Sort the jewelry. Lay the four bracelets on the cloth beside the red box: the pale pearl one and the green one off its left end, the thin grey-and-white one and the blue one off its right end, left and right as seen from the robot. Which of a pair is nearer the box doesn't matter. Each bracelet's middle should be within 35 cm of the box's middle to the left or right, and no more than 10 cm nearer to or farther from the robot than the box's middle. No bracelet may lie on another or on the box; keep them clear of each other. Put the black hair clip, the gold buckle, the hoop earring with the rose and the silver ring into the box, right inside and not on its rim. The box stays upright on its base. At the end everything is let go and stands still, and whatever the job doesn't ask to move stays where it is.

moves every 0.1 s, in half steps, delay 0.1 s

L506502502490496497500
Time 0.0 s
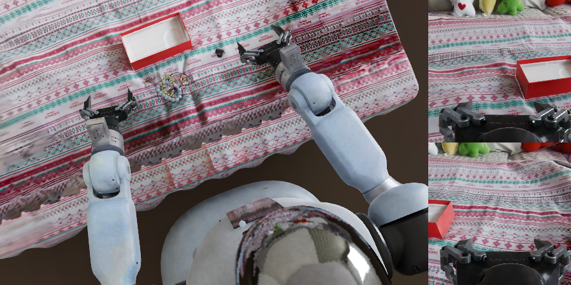C581 R527802373461557573588500547104e604757242 L429804333486559579598499518104e451756185

L511502506483492493500
L523492520476488488488
L529496522466488489488e309430602
L536504520456486488483e324418641
L537510516449484488490e370424662
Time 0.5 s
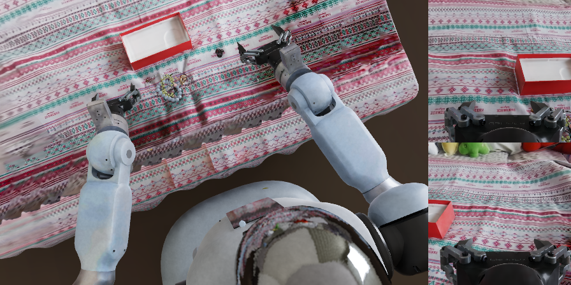C581 R527802373461557573588500547104e604757242 L434805335486573567596493528092e434751197

L527508515447482487486e414432668
L524502518447482487491e455444664
L515496524453482489486e486454649
L514494530462484488491
L508502520472476489487
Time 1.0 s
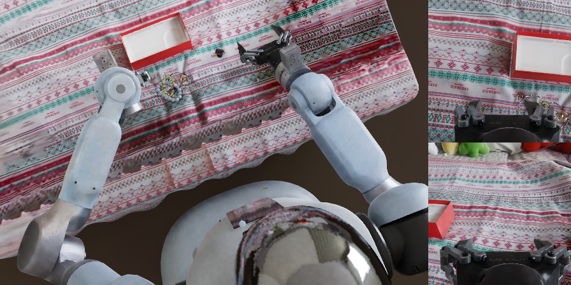C581 R527802373461557573588500547104e604757242 L443807337491595529589495545073e420739231

L507502517480468489492e513476569
L509504511487460489489e502474551
L500500513492458493492
L511504510494456492489
L515504511494454492492e509488530
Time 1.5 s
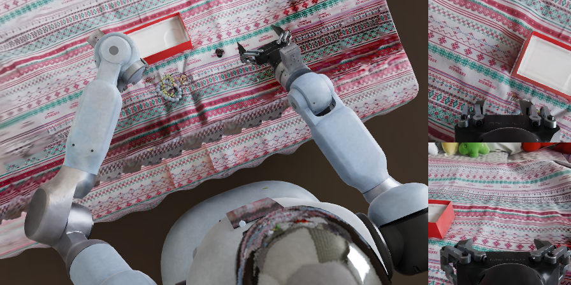C581 R527802373461557573588500547104e604757242 L446808340494599512570495572057e424735246

L517506512493456489489e502480532
L510506514494458494493
L513510511494456494489
L516512509494456492493
L510510509494460492490e499482523
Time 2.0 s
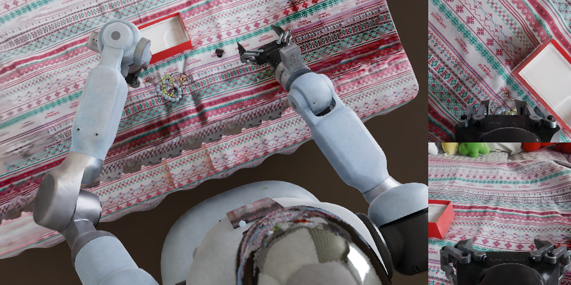C581 R527802373461557573588500547104e604757242 L451810343499600505535495593041e428734252

L508510507494462492494e491476520
L498506508497474497494
L499506504497482497500
L503504503499492497500
Le490486505
